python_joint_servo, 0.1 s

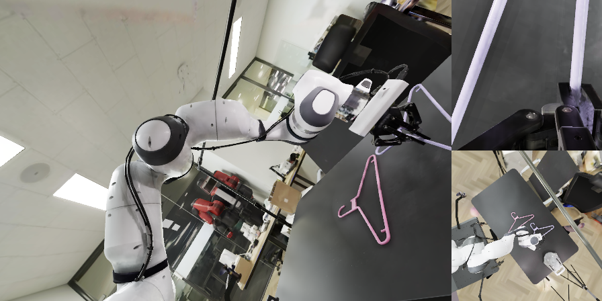R joints -25 48 0 -97 4 145 -53, 602 -282 46, 1 3 -100, -39 92 2, 7. Camera 24 -481 378, 68 71 19, 47 -23 -85
arm.servo_j([-0.442, 0.841, -0.003, -1.690, 0.072, 2.528, -0.918])
arm.gripper.move(0.007)

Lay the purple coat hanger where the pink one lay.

arm.servo_j([-0.414, 0.877, -0.025, -1.636, 0.038, 2.512, -0.876])
arm.gripper.move(0.000)
